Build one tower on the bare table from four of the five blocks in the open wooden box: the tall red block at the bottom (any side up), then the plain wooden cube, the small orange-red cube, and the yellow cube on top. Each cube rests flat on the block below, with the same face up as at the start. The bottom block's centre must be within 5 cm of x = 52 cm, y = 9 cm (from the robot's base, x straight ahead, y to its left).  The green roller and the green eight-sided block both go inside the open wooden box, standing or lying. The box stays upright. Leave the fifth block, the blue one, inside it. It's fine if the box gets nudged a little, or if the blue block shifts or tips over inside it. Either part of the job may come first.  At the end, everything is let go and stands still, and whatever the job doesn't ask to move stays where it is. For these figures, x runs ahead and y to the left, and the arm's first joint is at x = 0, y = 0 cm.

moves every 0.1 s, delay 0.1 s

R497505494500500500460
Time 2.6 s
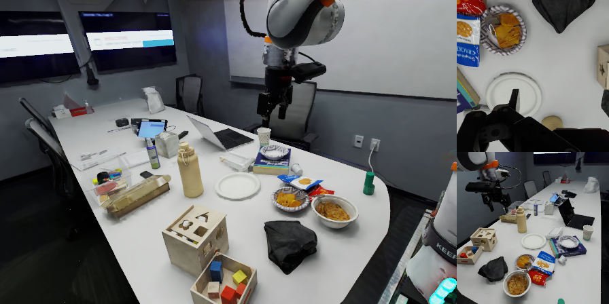C526 R530559413492599507432499427087e607456320

R493509488500499500460
R487517477500498499460
R482523470500498499460
R483520475500500500470
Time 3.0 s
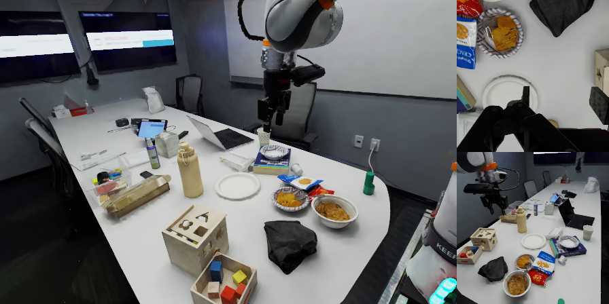C526 R528561409493600506434500425062e607455320

R483522474500500501479
R482523473500500501488
R480526469
R483521475
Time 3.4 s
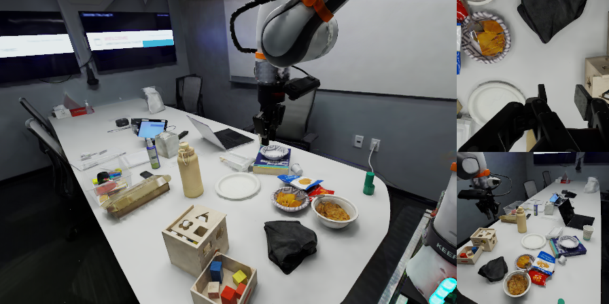C526 R524568400494600505436500423037e605455320

R483522474500500501500
R482523473
R480526469500499501500
R483521474
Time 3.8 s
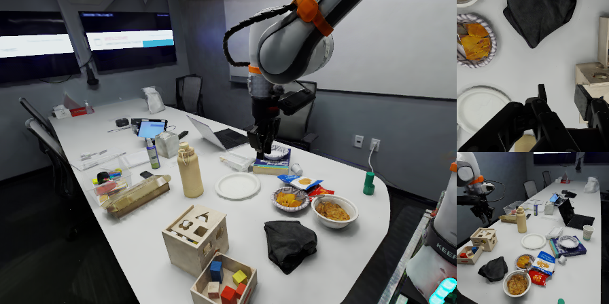C526 R519575392495600504437500422037e603455321

R483523473
R482524472500500501500
R480527469
R483522475
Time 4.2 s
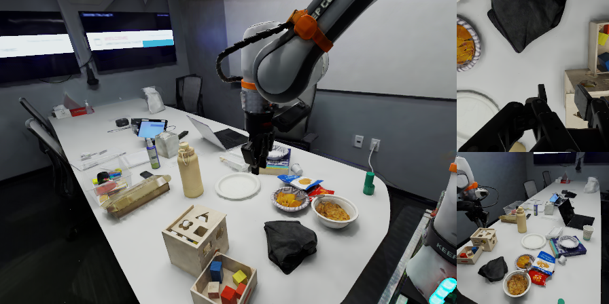C526 R514581384496600504439501420037e600455322

R483523474499500501500
R482525473
R480528469499500501500
R483523474
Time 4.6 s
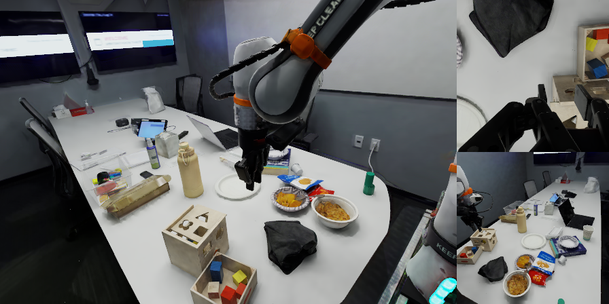C526 R509589374497600503441500419037e595456325

R483525474499500500500
R482526474500500500500
R480529471500499500500
R482524477
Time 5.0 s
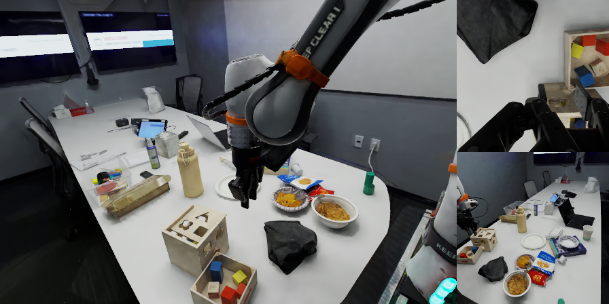C526 R505596367497600502442500418037e589456327

R481525477
R480526477500499501500
R477530474
R480524479500499500500
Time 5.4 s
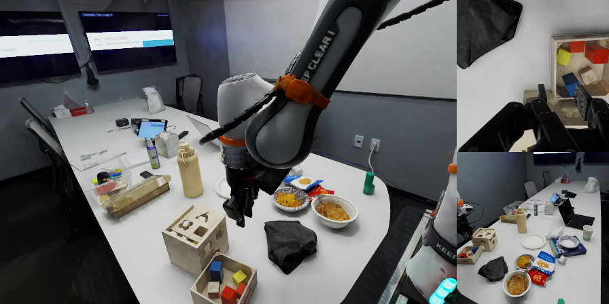C526 R500604358498600502444500417037e582458331

R480527478
R478529477500499500500
R476532473
R480527478499499500500
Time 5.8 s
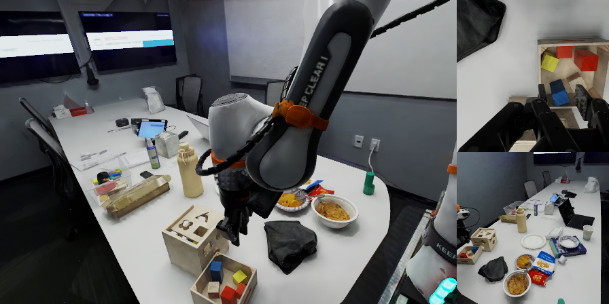C526 R496612350499600502446501416037e574461335

R479530479
R477532481499499500500
R476534482
R479529485
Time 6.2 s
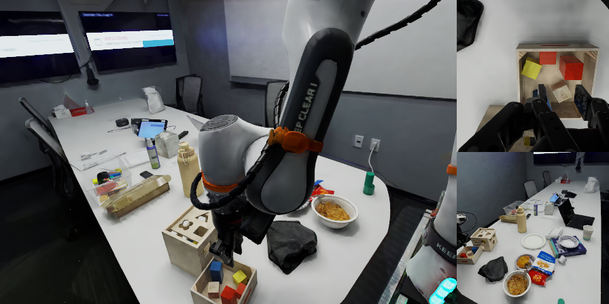C526 R492619344500600500448500415037e566465338

R482528488
R485525492500500501500
R488523494
R490520495
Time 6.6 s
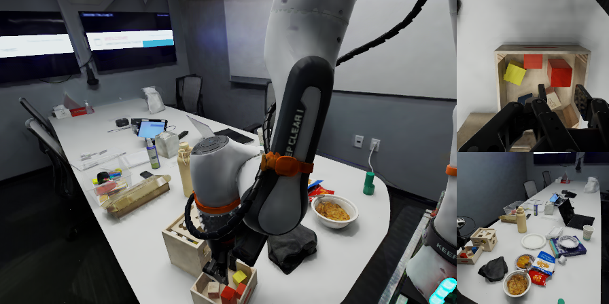C526 R489628339501600499449500414037e557471340

R491517496
R492514498
R494512499
R495511500
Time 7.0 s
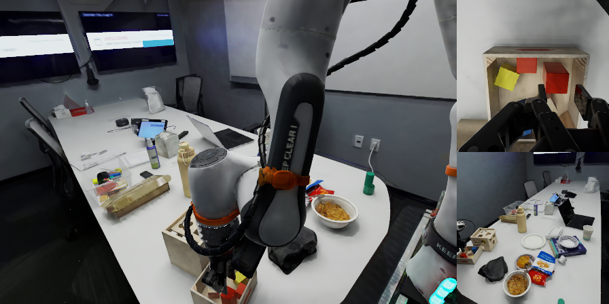C526 R488632338501600499450499414037e553474340

R496510501
R496510500
R496508501
R496505501
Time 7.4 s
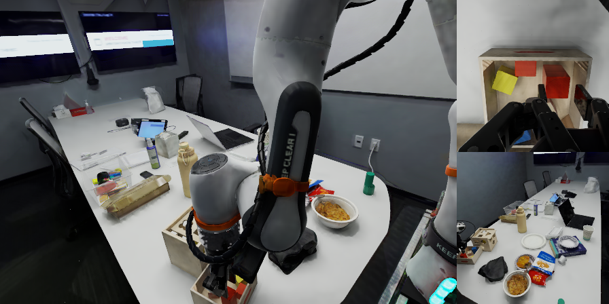C526 R488635337501600499449499414037e551475340

R495503501
R495501502
R495501502
R496501502
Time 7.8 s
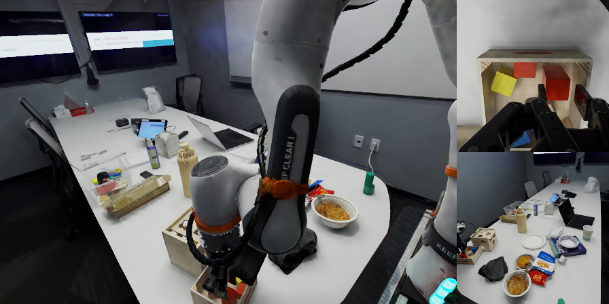C526 R488635337500600499449499414037e550476340

R497501501
R498501500
hold
hold
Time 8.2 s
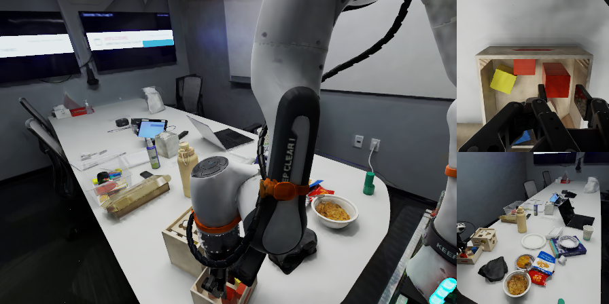C526 R487636337500600500449500414037e550476340

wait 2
R499502501
R498505502
R498507502
R498508501
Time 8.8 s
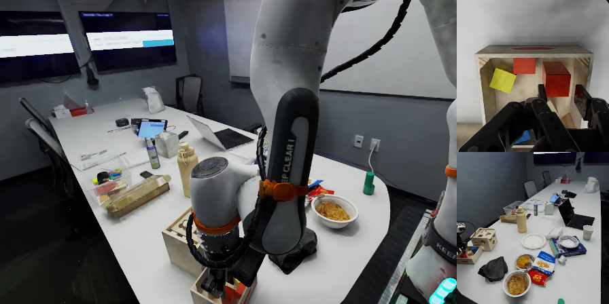C526 R486636338499600500449500414037e549477340

R499509500
R500508499
R500508499
R500508499
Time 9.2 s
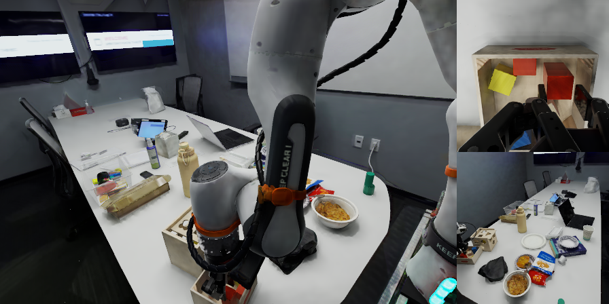C526 R486639338499600500449500414037e547479340

R500508500
R500508500
R501508500
R501508500
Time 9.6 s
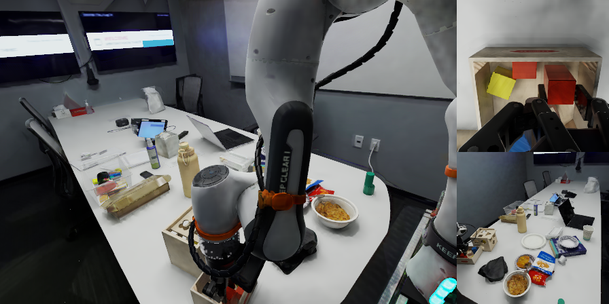C526 R487641338499600500449500414037e546480340

R500507499
R500507499
R500505499
R500504500
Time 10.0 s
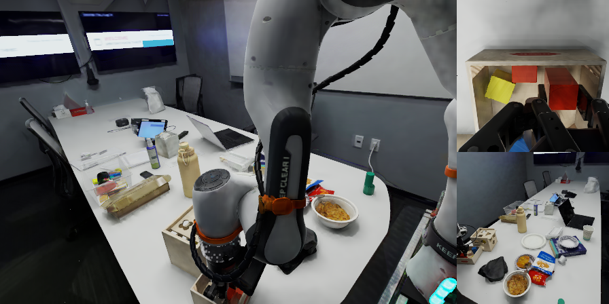C526 R487643338499600500449500414037e545482340

hold
hold
R500500500
hold
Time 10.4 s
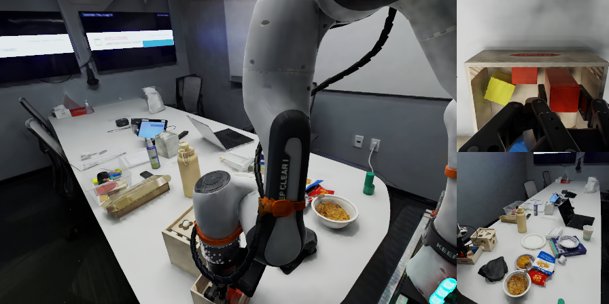C526 R487644338499600500449500414037e544482340

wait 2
R501499500500501499464
R501499500500501499464
R501499500500500499466
R501499500500500499471
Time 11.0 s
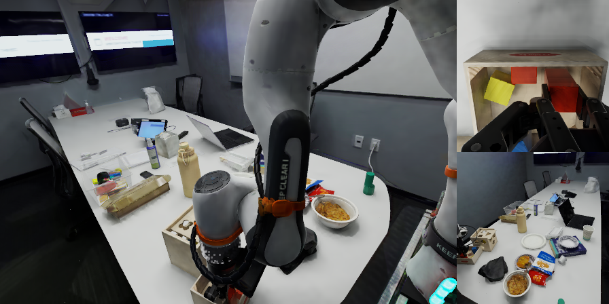C526 R487644338499600500448500414029e544482340

R501499500500500499472
R501499500500500499472
hold
hold
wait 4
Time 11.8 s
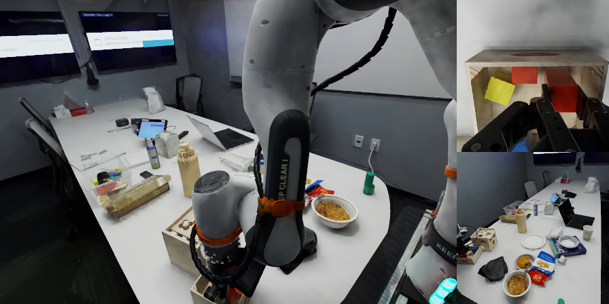C526 R487644338500600500448500414029e544482340

hold
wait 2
R504494500
R507489499
R508477499
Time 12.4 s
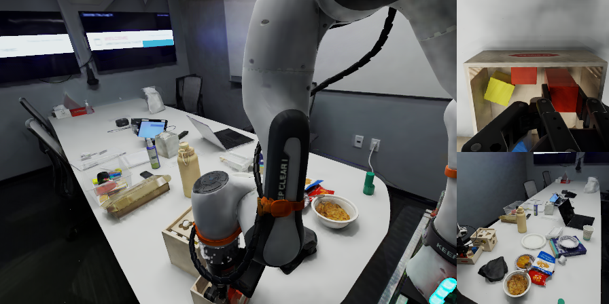C526 R487644338500600500448500414029e544482340

R510465500
R512449502
R515437505501500501490
R520444519501500501490
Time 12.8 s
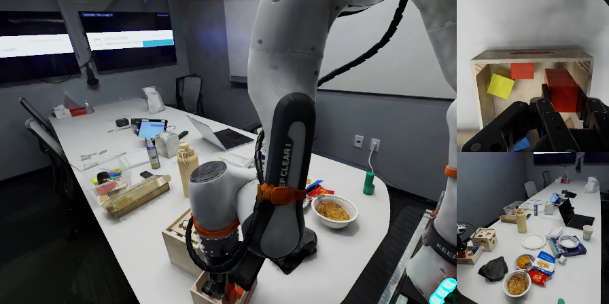C526 R487634337501600499446500416029e551476340

R525456531501501501490
R527470538501502500490
R527483543
R523490544500502500490
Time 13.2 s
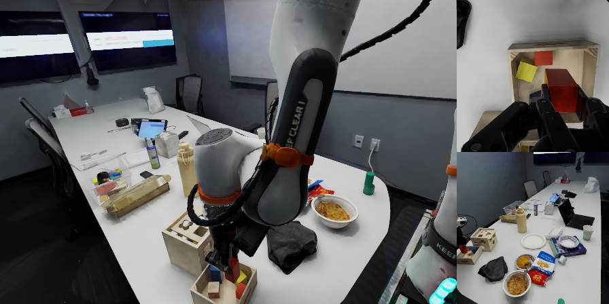C526 R491623346500600500444500417029e561468340

R520493543500502501490
R518495544500502501490
R517496545500502501490
R516497547500502501490
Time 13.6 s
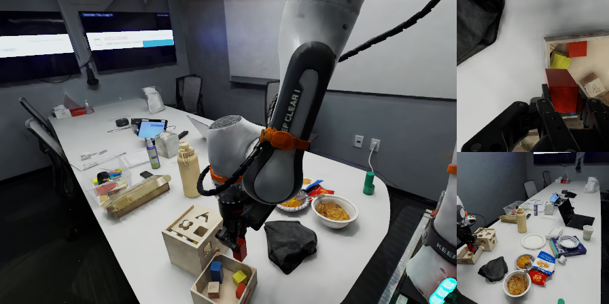C526 R497622359501600500440500420029e565467343

R512497534
R509498535501501501490
R507499537
R506500544501501501490
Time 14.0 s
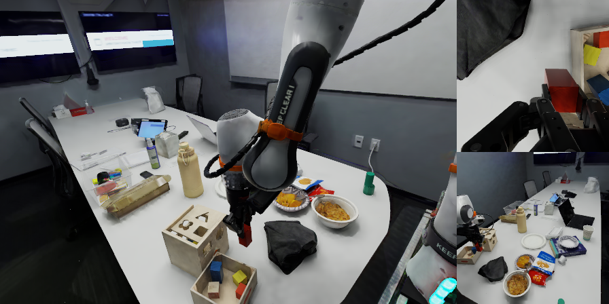C526 R501622371501600500437500422029e568467347

R505504550501502501490
R504508552500503500490
R502512552
R498518550500502500490
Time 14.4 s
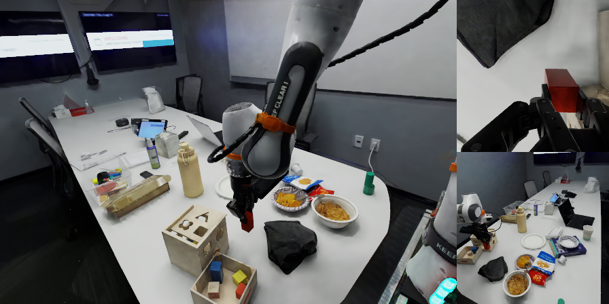C526 R504622384500600500434501425029e568468351

R496523549500502500490
R495526547500502500490
R492532544499502500490
R491535540500502500490
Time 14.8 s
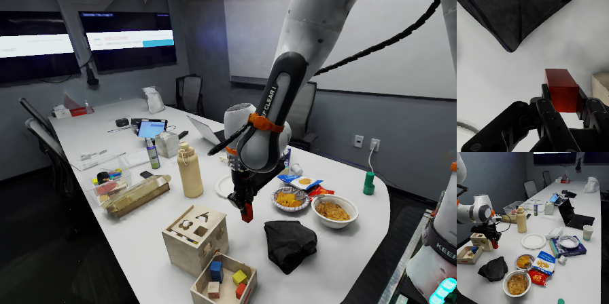C526 R504627399501600500431501428029e565473358

R490533533
R492533524
R493531517
R495529514
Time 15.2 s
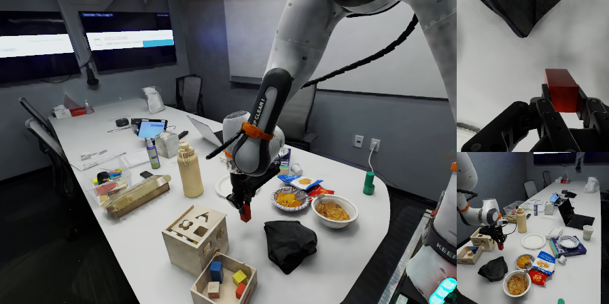C526 R503634405502600499429501430029e561479364

R495522512
R496519510502498502490
R497517509502498503490
R497516508502498503490
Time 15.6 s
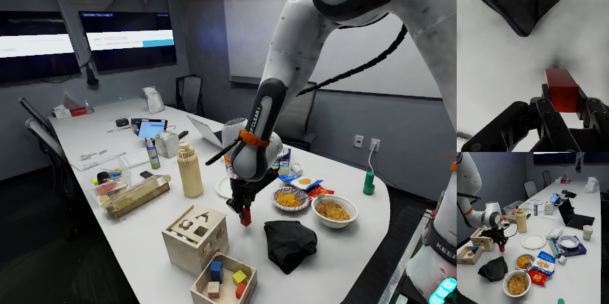C526 R503639406503600498428501430029e559483367

R498516507502498503490
R498516507502498503490
R498516507503498502490
R498514508503498502490
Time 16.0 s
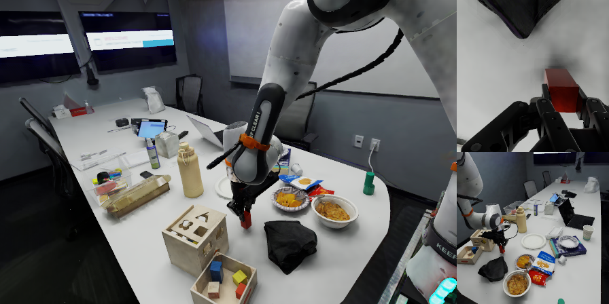C526 R503642405502600498428500431029e558485368

R497511508503497502490
R496509508503497502490
R496507508503497502490
R497506508503497502490
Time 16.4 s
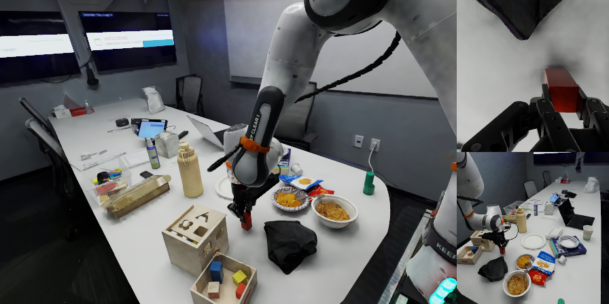C526 R503643406502600498428500431029e557486369

R497506507503497502490
R498505505502498502490
R499504503
R500502502
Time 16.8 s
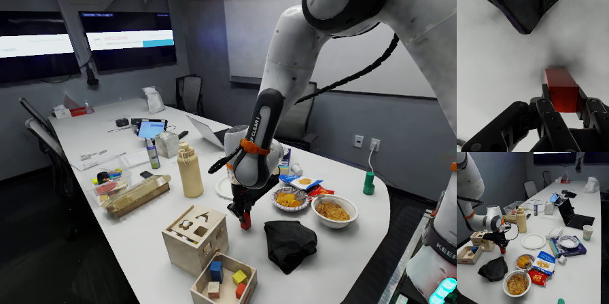C526 R502645407501600499429500430029e556487369

R500500501501499500520
R500499501501500500520
R500499500500500500520
R500499499500500500513
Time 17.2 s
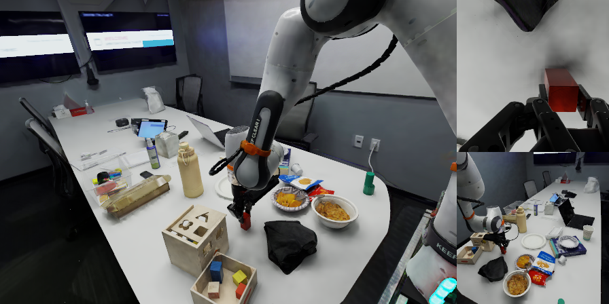C526 R502645408500600500430500429044e556487369

R501499499500500500505
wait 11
R504492497
R506484495
R507470494500503500500
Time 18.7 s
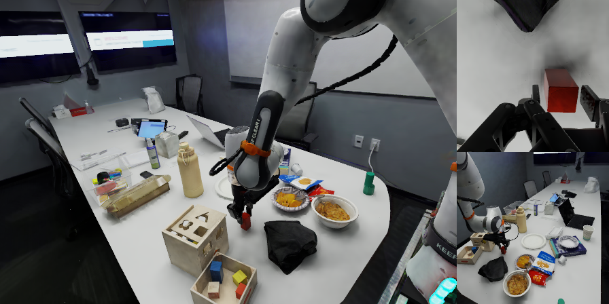C526 R502645407500600500430501428049e556487368

R507456493500506501500
R507441486501511501500
R508430478501516501500
R506429461500519500500
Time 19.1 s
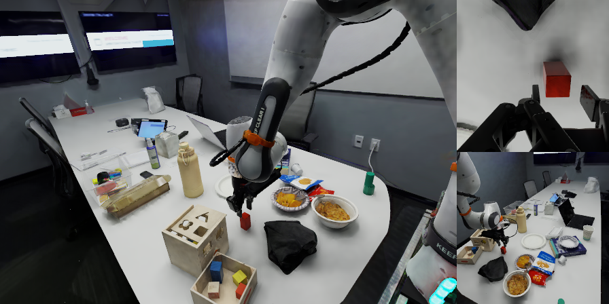C526 R503633407498600503425500434049e562478362

R503432448500521500500
R500449440500519500493
R498465440500518500493
R499478445500517500494
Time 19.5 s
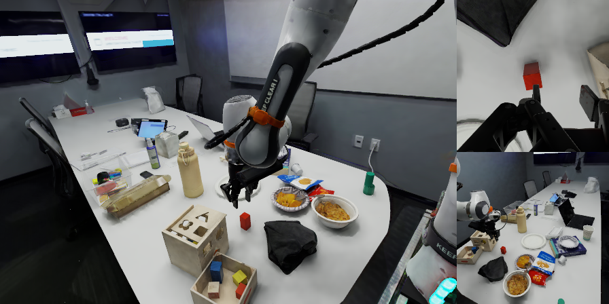C526 R500618395496600506416500447044e568468351

R496488451500516499500
R492494455501515499500
R487496457501515500500
R490497471501511500500
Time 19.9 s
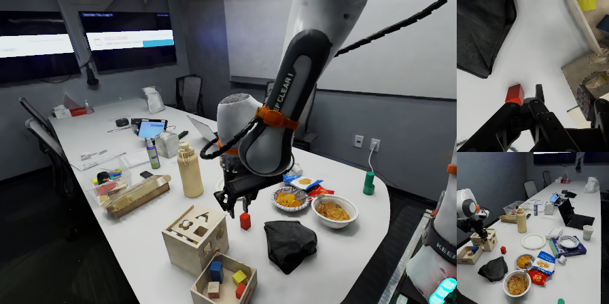C526 R497614379496600507408499460041e570464343

R489498471501511500500
R488500471502512500500
R485501465502513500500
R487502471502510500500
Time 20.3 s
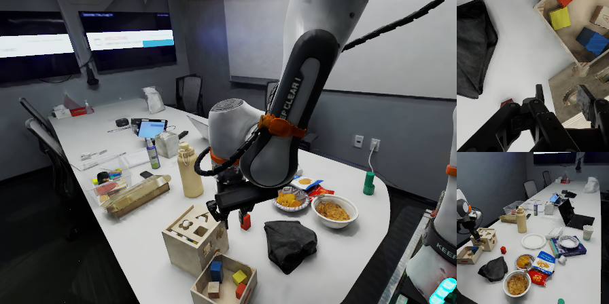C526 R493615367496600508404499472041e568464339

R485506471501511500500
R482510471502512500500
R478514468502513500500
R479513476502510500500
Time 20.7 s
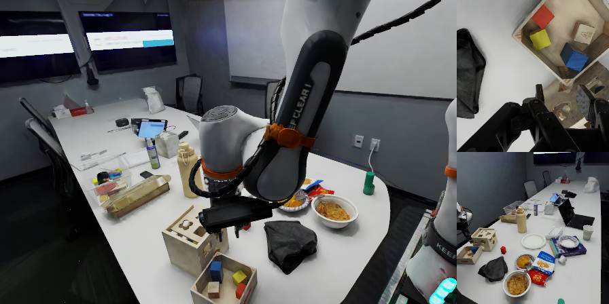C526 R489615358496599510402498480041e566465335

R474518478501510500500
R471523481502511500500
R468527482502512501500
R472524486502510500500
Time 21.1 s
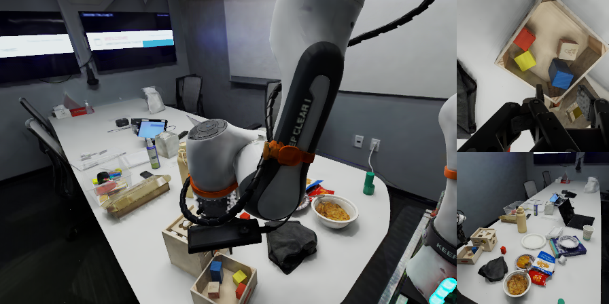C526 R484619349496599511401497490041e561467333

R477526489502508500500
R481526494502507500500
R484525497502506501500
R485523497501506501500
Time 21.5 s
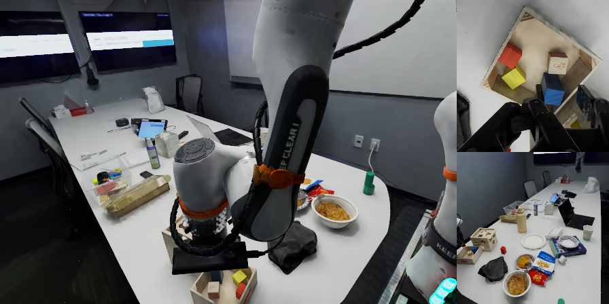C526 R480625345497599513400497498041e554472330

R486520498501505501500
R488517499501503500500
R490515500
R492514501
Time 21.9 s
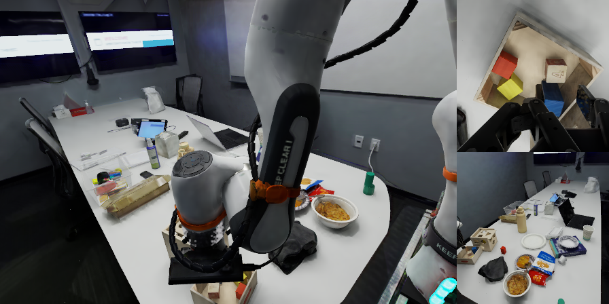C526 R479630343497599513400497501041e549475330

R493514501
R493515501
R493512501
R492509501
